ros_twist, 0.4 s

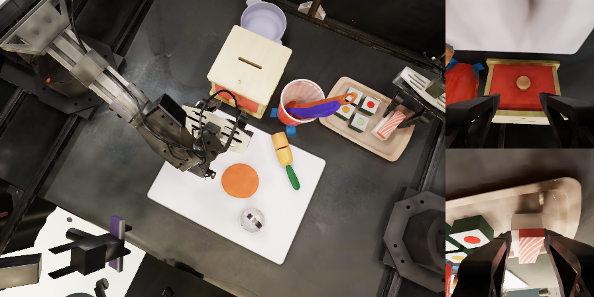R 236 -301 31, -35 11 -93, -30 -96 0, 35. L 61 66 94, 66 -3 -75, 0 100 -3, 50. Camera -137 -9 707, 18 8 -98, 43 -90 0

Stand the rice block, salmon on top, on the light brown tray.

right_twist: {linear: {x: 0.000, y: 0.000, z: 0.000}, angular: {x: 0.00, y: 0.00, z: 0.00}}
right_gripper: {position: 0.000}
left_twist: {linear: {x: 0.004, y: -0.001, z: -0.003}, angular: {x: 0.01, y: -0.01, z: -0.01}}
left_gripper: {position: 0.050}
